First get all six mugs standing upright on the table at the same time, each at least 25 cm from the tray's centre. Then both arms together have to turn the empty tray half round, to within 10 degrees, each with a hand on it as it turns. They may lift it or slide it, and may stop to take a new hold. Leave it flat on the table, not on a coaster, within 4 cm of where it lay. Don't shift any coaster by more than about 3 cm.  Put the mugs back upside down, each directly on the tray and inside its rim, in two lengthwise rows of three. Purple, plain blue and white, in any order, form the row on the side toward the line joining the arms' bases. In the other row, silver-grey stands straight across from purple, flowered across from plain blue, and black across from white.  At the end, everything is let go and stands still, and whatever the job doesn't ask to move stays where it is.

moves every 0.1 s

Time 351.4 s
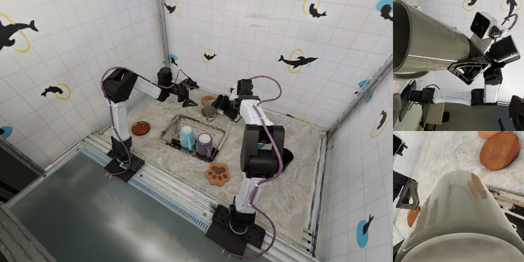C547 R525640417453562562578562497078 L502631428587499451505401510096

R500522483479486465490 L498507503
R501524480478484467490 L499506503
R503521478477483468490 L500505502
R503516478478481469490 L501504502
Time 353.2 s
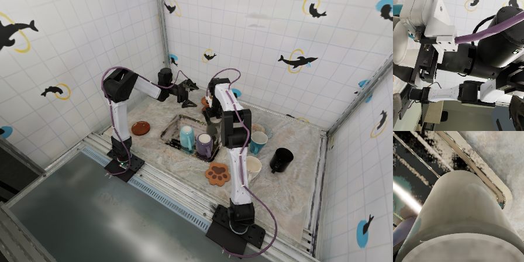C547 R523667418499599511596498528078 L501633428587500451507401512096

R502500485493501499490
R501500487494501500490
R501499491496501500490
R500500495
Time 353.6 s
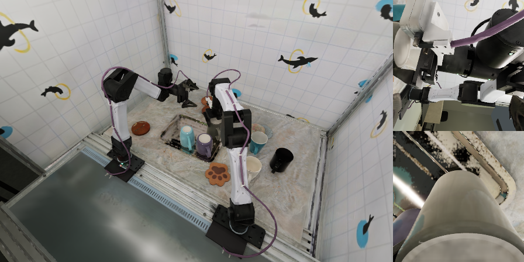C547 R524667415499600506596499528078 L501633428587500451507401512096

R500500498
hold
hold
hold
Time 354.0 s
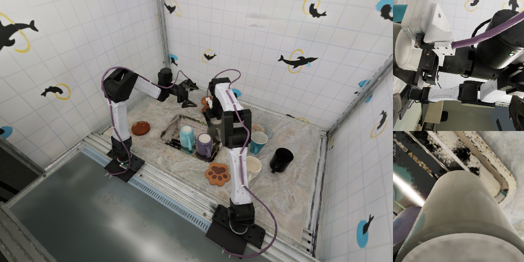C547 R524666414499600506596499528078 L501633428587500451507401512096

R500502500
hold
R500502500
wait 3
R499509502498500500490
R498515504495500499490
R498517505495500499490
R498515504495500499490
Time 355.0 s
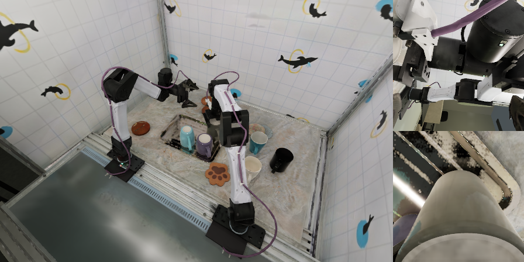C547 R524671416500600502596500528078 L501633428587500451507401512096

R498507498495500499490
R498501498497499500490
R498502497497499500490
R498502494497499500490
